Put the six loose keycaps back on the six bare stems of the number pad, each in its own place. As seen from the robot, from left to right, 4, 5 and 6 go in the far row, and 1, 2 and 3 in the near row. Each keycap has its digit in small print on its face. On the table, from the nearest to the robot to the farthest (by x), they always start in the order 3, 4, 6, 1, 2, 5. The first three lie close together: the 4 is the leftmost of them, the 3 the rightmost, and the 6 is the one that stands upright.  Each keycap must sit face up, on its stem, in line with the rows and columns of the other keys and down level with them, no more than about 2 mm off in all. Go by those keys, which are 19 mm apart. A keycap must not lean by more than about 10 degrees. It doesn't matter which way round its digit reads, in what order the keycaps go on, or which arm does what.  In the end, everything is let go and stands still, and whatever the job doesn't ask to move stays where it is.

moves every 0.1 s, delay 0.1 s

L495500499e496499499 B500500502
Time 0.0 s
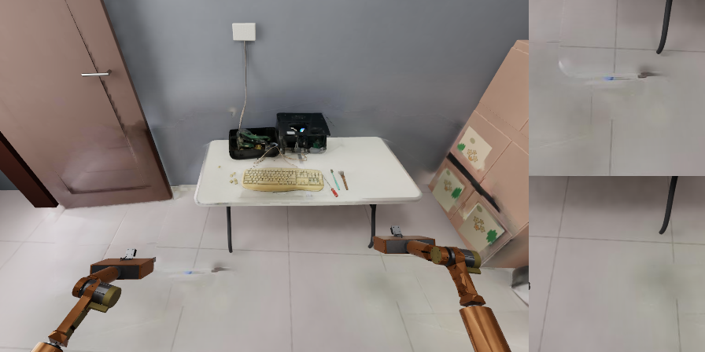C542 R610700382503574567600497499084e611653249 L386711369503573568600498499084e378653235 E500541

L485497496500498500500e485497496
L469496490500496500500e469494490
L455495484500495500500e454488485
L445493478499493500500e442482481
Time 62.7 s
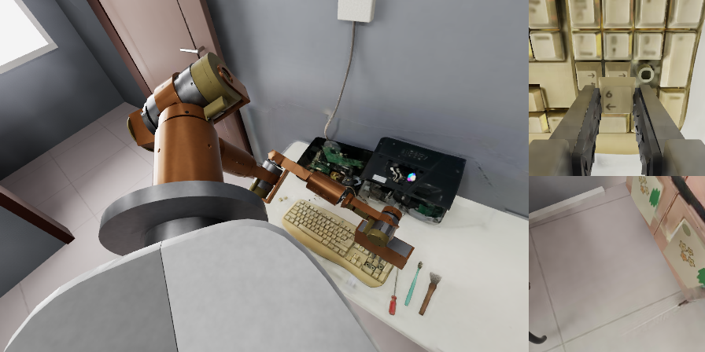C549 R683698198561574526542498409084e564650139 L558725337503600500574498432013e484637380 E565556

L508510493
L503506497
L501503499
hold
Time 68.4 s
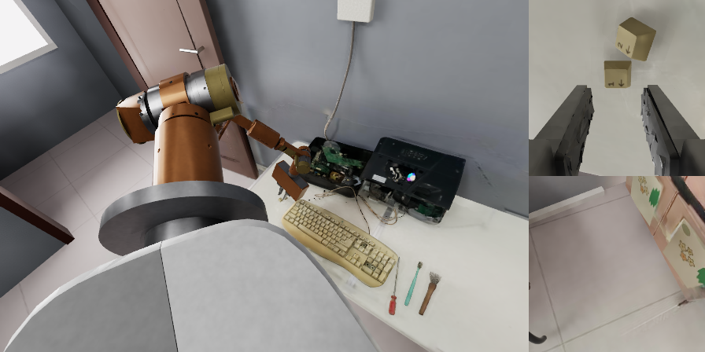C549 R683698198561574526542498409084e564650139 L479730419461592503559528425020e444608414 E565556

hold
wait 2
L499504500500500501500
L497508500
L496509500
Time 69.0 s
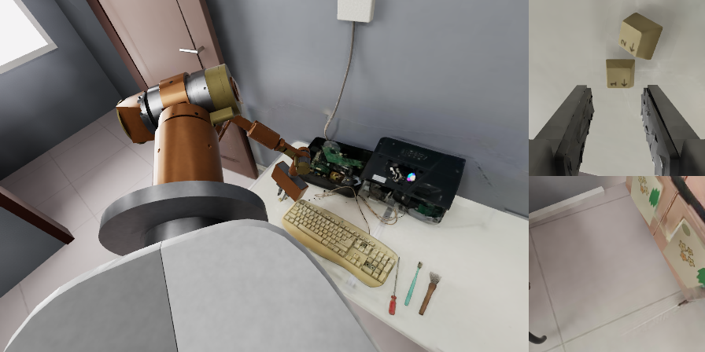C549 R683698198561574526542498409084e564650139 L477732419459591503559529425020e444609413 E565556

L495510500
L496509500
L497507500
L498504500
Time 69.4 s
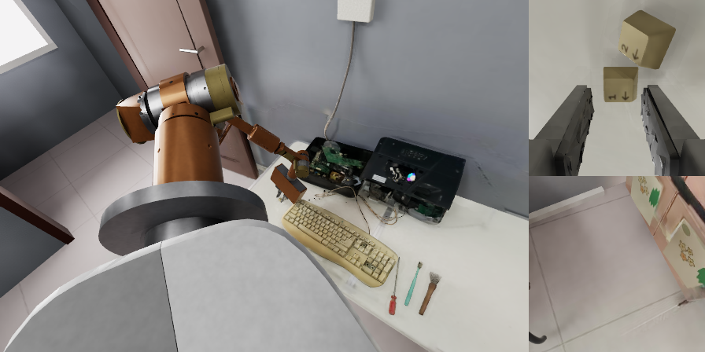C549 R683698198561574526542498409084e564650139 L476735419460591503559529425020e444611412 E565556

L499503500
hold
hold
hold
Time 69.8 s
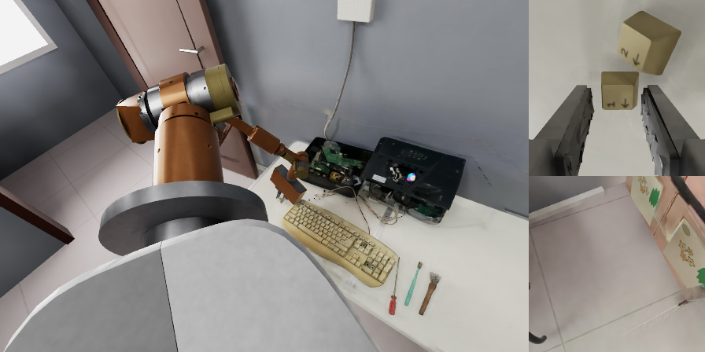C549 R683698198561574526542498409084e564650139 L475737419460591503559529425020e444611412 E565556

hold
hold
L501501499
L501501499500500500491
L501500500500500500491
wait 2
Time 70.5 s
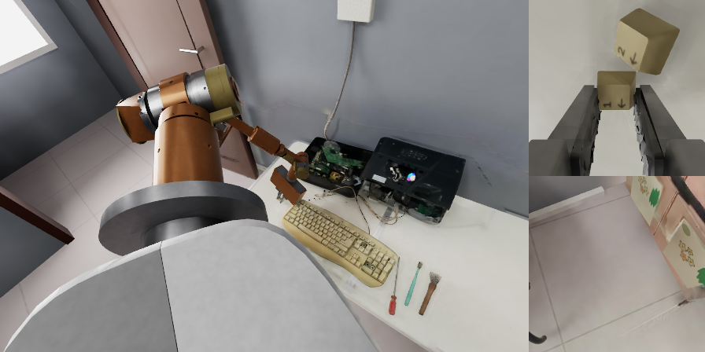C549 R683698198561574526542498409084e564650139 L475737419459591503559529425014e444611412 E565556

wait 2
L500496501
L501493501
L503488501
L504484500
L503487501
L501491501
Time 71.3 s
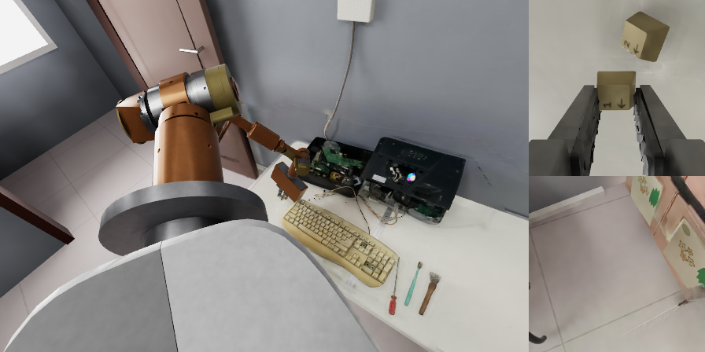C549 R683698198561574526542498409084e564650139 L477732420460591504559529424014e444609413 E565556

L501495500
hold
hold
hold
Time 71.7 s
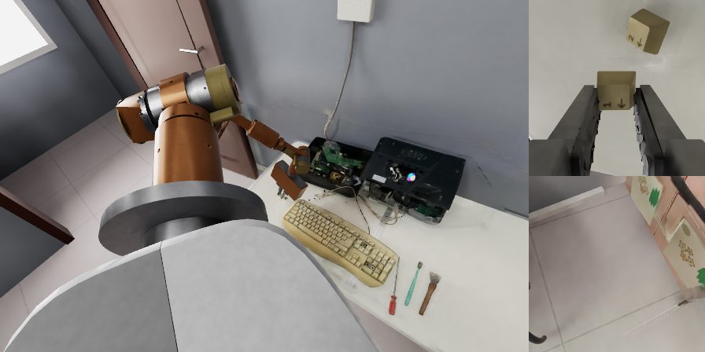C549 R683698198561574526542498409084e564650139 L477730420460591504559529424014e443608414 E565556

L503497497
L506493494
L514487486
L521482479500500498500
L531482468500499494500
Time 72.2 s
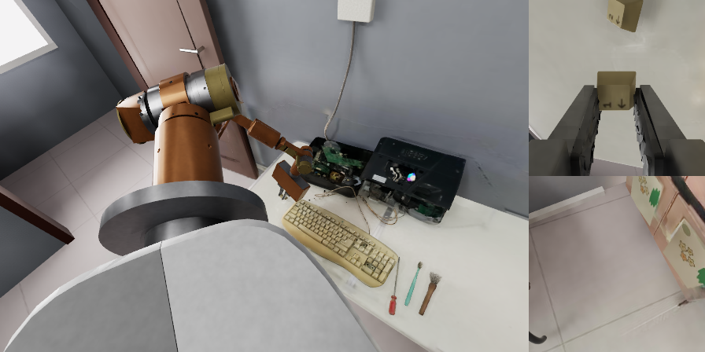C549 R683698198561574526542498409084e564650139 L480726415459591503559529425014e444608414 E565556

L538484459500498493500
L542490455500498491500
L544496452499498489500
L544498452499498489500
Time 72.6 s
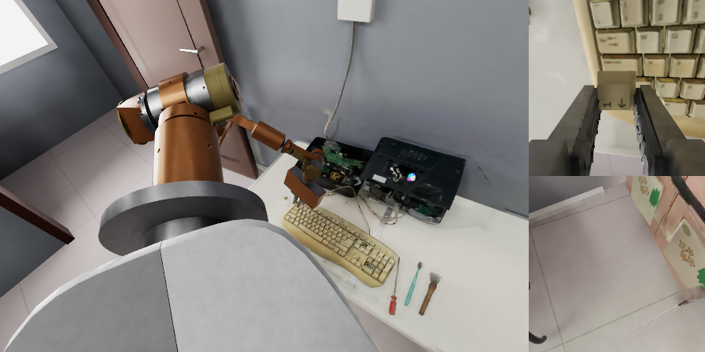C549 R683698198561574526542498409084e564650139 L497720397471596502565522427014e446611412 E565556

L543499452500497488500
L544500451500497488500
L543501450499497489500
L544500451499497490500
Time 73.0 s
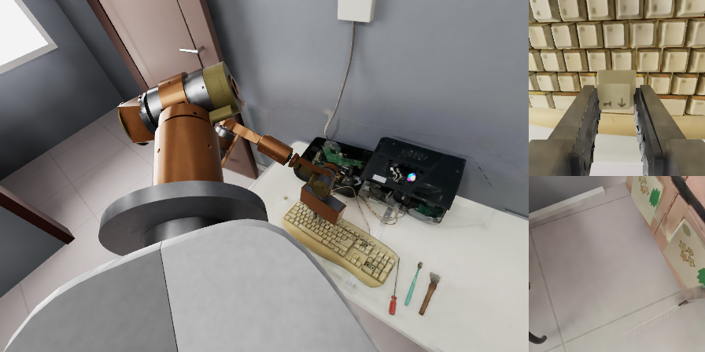C549 R683698198561574526542498409084e564650139 L515720376488599501571510430014e451620405 E565556

L544500451500498491500
L542500453500499492500
L540500454500499494500
L536503460
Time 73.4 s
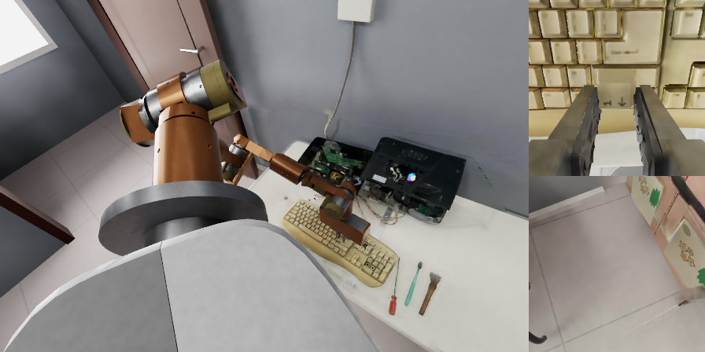C549 R683698198561574526542498409084e564650139 L534720355501600500574500432014e460631394 E565556

L532505464
L527508471
L522511476
L515513483
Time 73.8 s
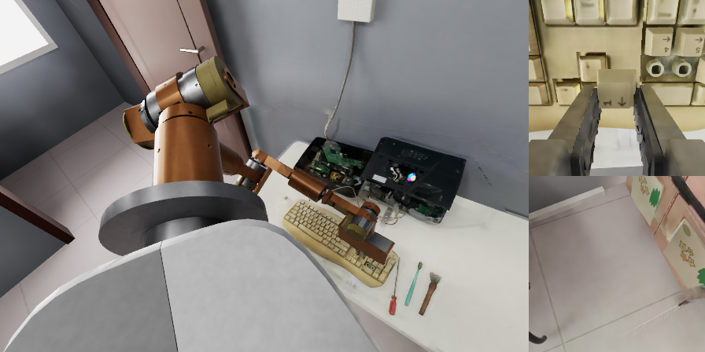C549 R683698198561574526542498409084e564650139 L546724341502600500574499433014e472637383 E565556

L511513489
L506510493
L503507497
L501503499
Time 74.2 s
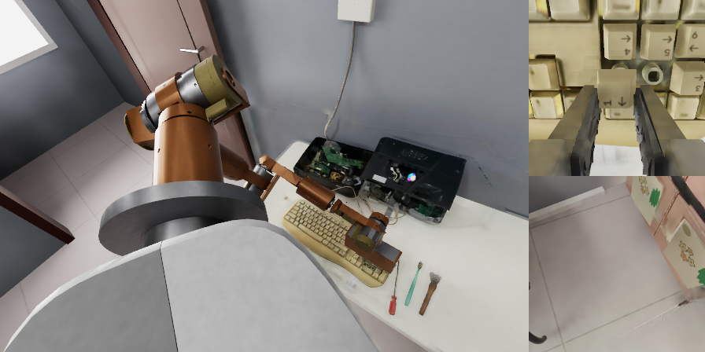C549 R683698198561574526542498409084e564650139 L550729337502600501574499433014e477639378 E565556

hold
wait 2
L500502500
L500504499
L500506499
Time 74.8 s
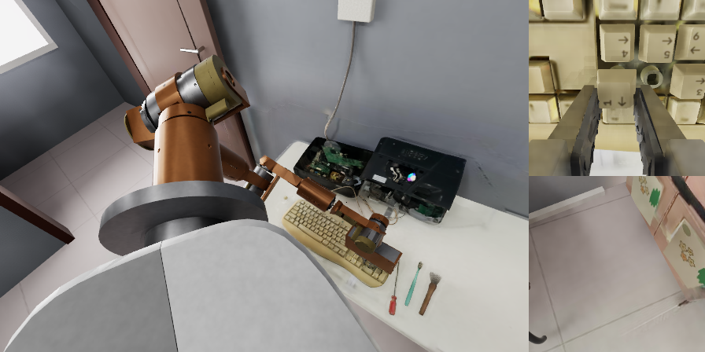C549 R683698198561574526542498409084e564650139 L550730337502600501574499433014e477639378 E565556

L499506499
L499505500
L500504500500501501500
L500503500
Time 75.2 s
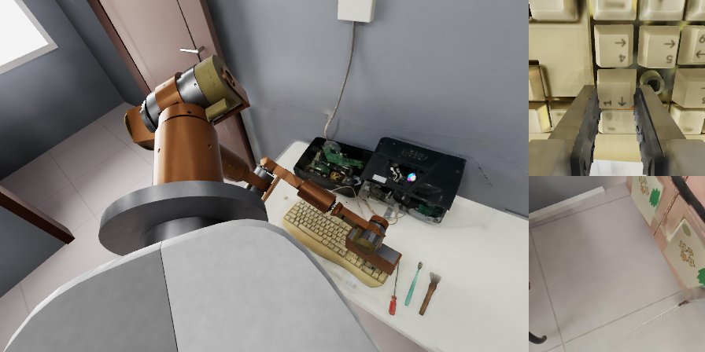C549 R683698198561574526542498409084e564650139 L550732336502600501574499433014e477640377 E565556

L500503500
hold
hold
hold
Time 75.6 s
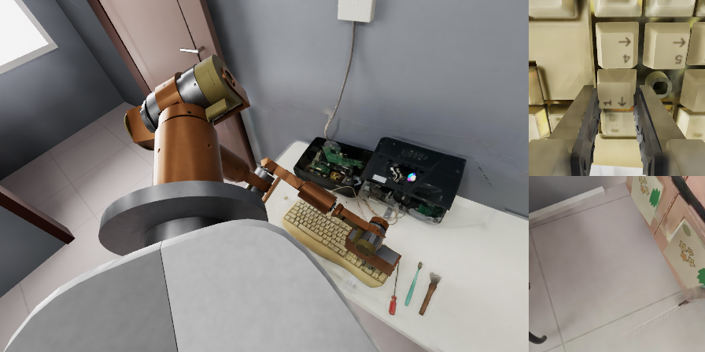C549 R683698198561574526542498409084e564650139 L550733337501600501574499432014e478640377 E565556

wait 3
L500500500500500500508
L500500500500500500508
hold
hold
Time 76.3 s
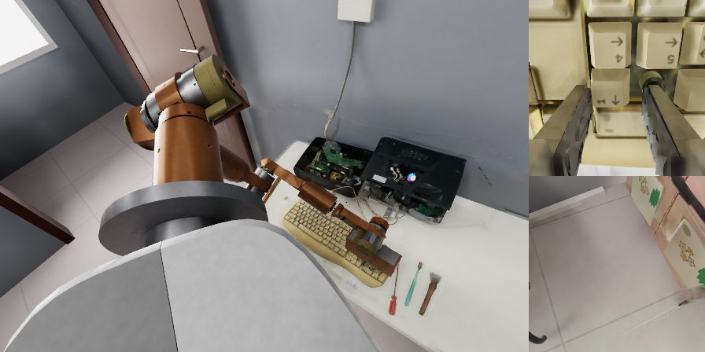C549 R683698198561574526542498409084e564650139 L550733336502600500574499432021e478640377 E565556

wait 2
L500497501
L501494502501500501500
L496490507
L491487512
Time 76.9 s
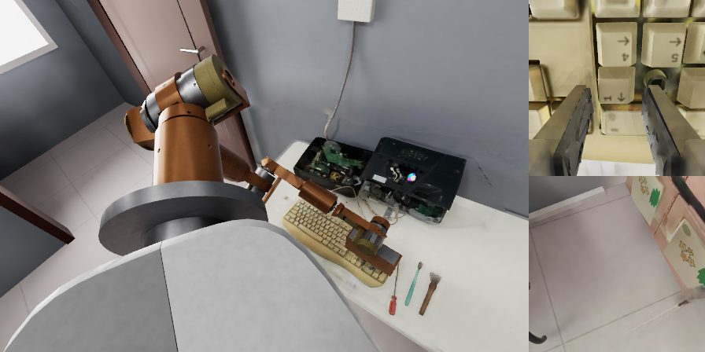C549 R683698198561574526542498409084e564650139 L550731337501600501573500432021e477639378 E565556

L484484523499498499500
L475482530498496500500
L467484540495490501500
L462486546492484501500
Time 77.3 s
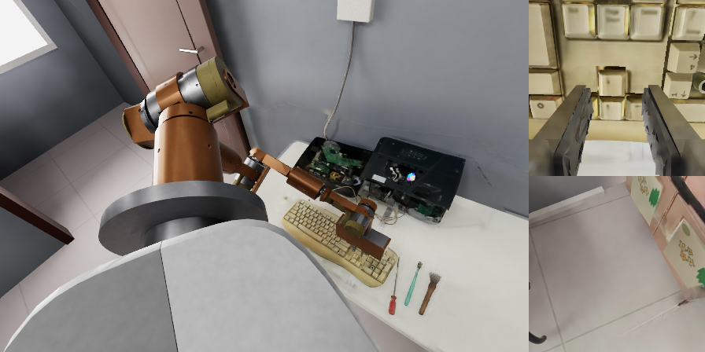C549 R683698198561574526542498409084e564650139 L541723349502600497578497438021e465634388 E565556

L459493550490479502500
L458498551488476502500
L459500550486473502500
L458502550486472503500
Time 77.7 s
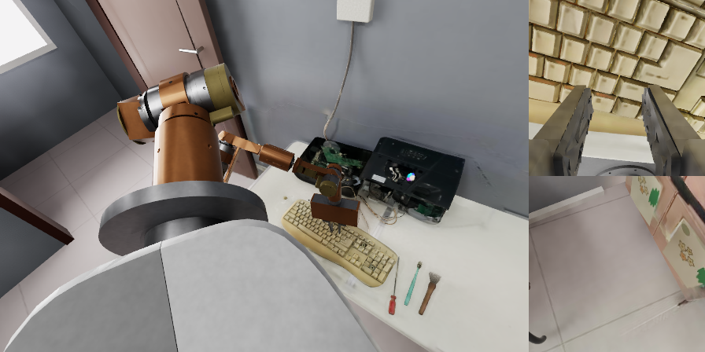C549 R683698198561574526542498409084e564650139 L523721371503598479595491471021e443624399 E565556

L458502550486471503500
L460501550485471502500
L460502550486472502500
L460502549487474502500
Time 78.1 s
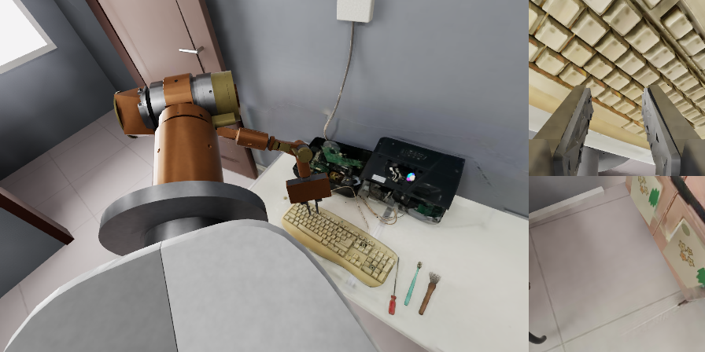C549 R683698198561574526542498409084e564650139 L507722393513591461599493515021e427615403 E565556

L461501548488477501500
L462501549490480501500
L465502545493486501500
L468503540496492501500
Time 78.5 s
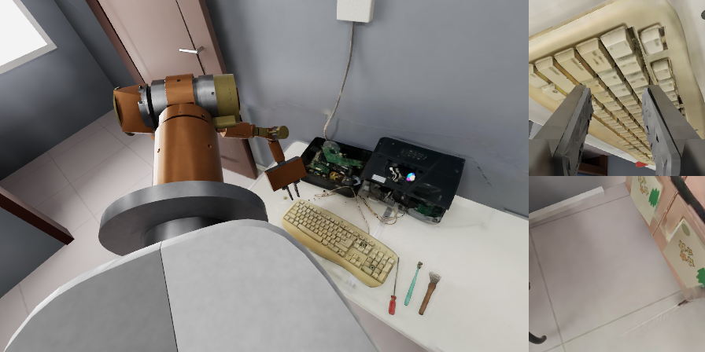C549 R683698198561574526542498409084e564650140 L492722412523585453591498541021e422612403 E565556

L473507533498496501500
L480510528
L489515516
L496518504
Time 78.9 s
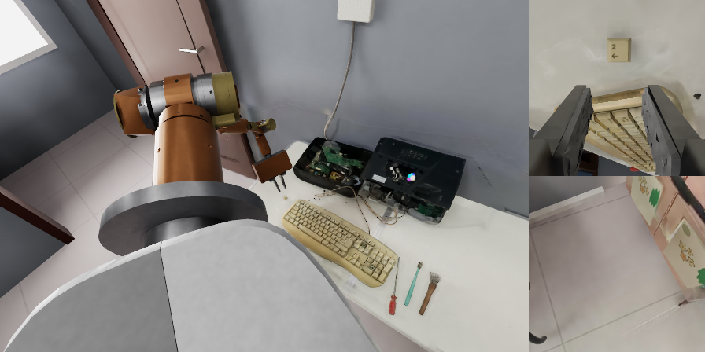C549 R683698198561574526542498409084e564650139 L479727426524585453588501547021e426613405 E565556

L500513498
L504507497
L502504499
hold
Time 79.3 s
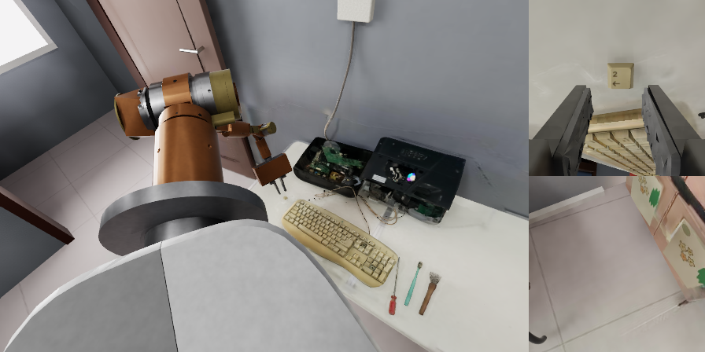C549 R683698198561574526542498409084e564650139 L480731425525584452589501546021e429616404 E565556

hold
hold
L502503498
L503507495
L504509494
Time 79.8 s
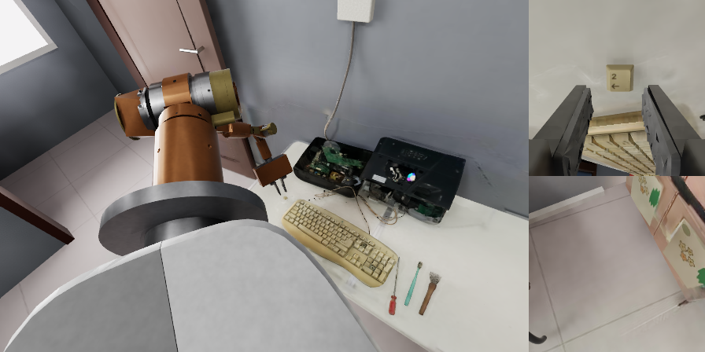C549 R683698198561574526542498409084e564650139 L480732424525584452589501546021e430617403 E565556

L504510494
L504509495
L504507496
L503504498
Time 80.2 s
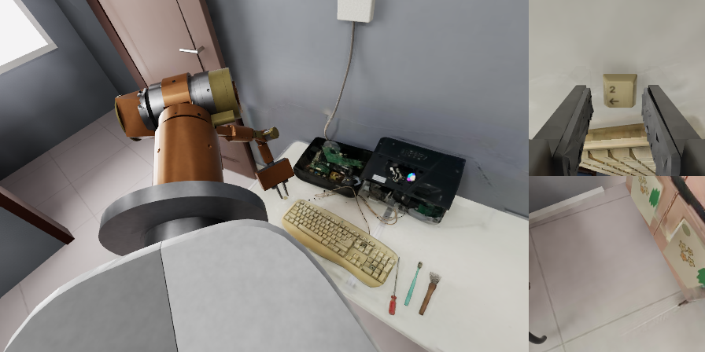C549 R683698198561574526542498409084e564650139 L482736422525584452589501546021e432619402 E565556

L501502498
L500501499
hold
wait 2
L501500500501499500490
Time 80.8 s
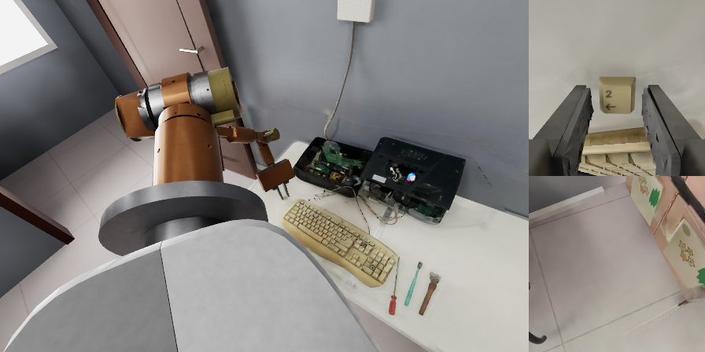C549 R683698198561574526542498409084e564650139 L482737422525584452589501546021e433620402 E565556

L501500500501499500490
hold
hold
hold
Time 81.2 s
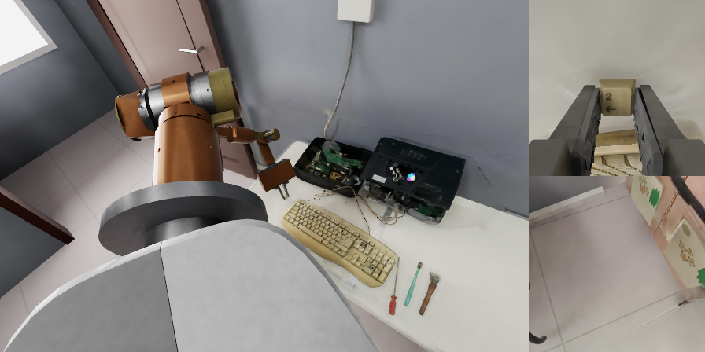C549 R683698198561574526542498409084e564650139 L483737422525585453588500547013e432620402 E565556

hold
L499497502
L498494503500501500500
L498489504
L498485505
L497487504
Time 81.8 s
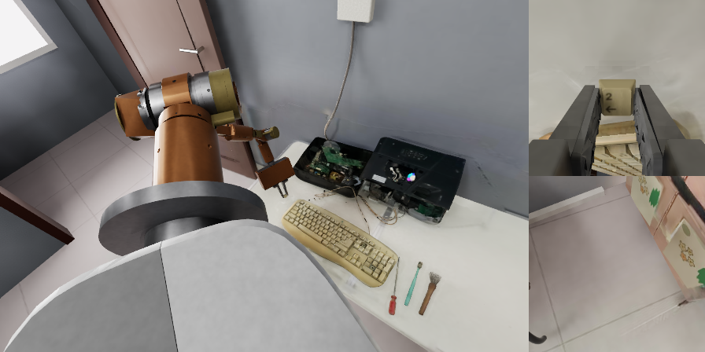C549 R683698198561574526542498409084e564650139 L482734423525585453589500546013e431618403 E565556

L498491502
L499496501
hold
hold
